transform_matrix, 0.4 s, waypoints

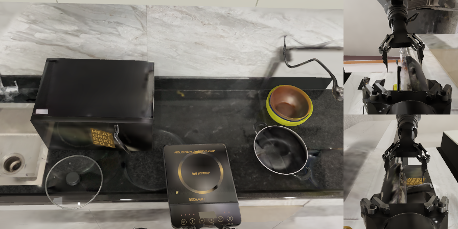R 264 -223 57, 50 86 -7, 4 6 100, 86. L 262 -173 60, 37 -93 -6, -3 5 -100, 87. Camera 3 -1 1250, 53 -6 -85, -3 -100 5
right matrix: -0.865 0.045 0.500 0.264 0.502 0.059 0.863 -0.223 0.009 0.997 -0.073 0.057; gripper: 0.086
left matrix: -0.929 -0.027 0.370 0.262 -0.371 0.055 -0.927 -0.173 0.005 -0.998 -0.061 0.060; gripper: 0.087

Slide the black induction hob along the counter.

right matrix: -0.866 0.039 0.498 0.280 0.500 0.062 0.864 -0.229 0.003 0.997 -0.073 0.063; gripper: 0.088
left matrix: -0.928 -0.024 0.371 0.279 -0.372 0.061 -0.926 -0.163 -0.001 -0.998 -0.066 0.064; gripper: 0.088
